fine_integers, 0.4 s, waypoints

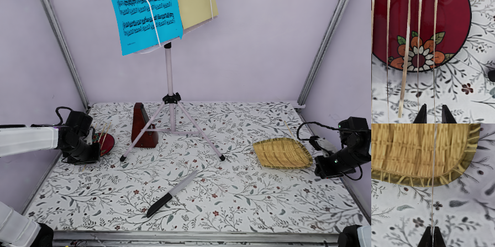R 259 -428 71, 33 7 -94, 16 -99 -2, 1. L 322 370 62, 41 5 -91, 13 -99 1, 17. Camera -177 8 663, 76 2 -65, 2 -100 -2
25920,-42809,7064,-30414,-2477,-5285,98,32152,37044,6200,-30391,-2058,-6656,1690

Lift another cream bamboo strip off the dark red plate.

25931,-42967,5599,-30517,-2498,-5209,0,33086,37161,4684,-30351,-2081,-6744,1604
